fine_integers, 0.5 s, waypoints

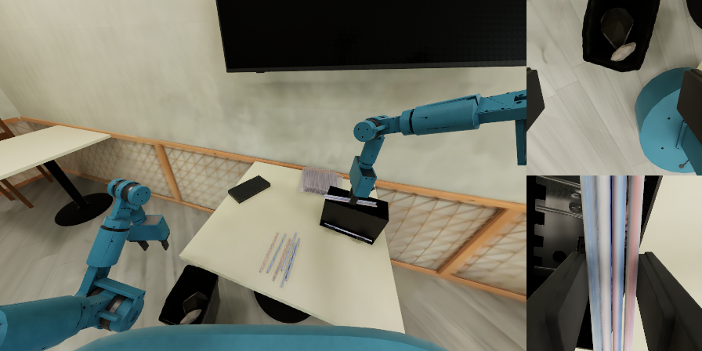R 581 -348 200, 0 -1 -100, -97 24 0, 24. L 466 424 52, 1 0 -100, 2 -100 0, 72. Base. Camera 57 0 684, 82 1 -58, 1 -100 0
58099,-34759,20008,19323,-24692,97,2441,46567,42366,5214,31383,331,201,7200,0,0,0

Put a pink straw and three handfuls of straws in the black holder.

61001,-38602,20016,16356,-26853,25,2133,46572,42360,5212,31374,355,224,7200,-2,1,1
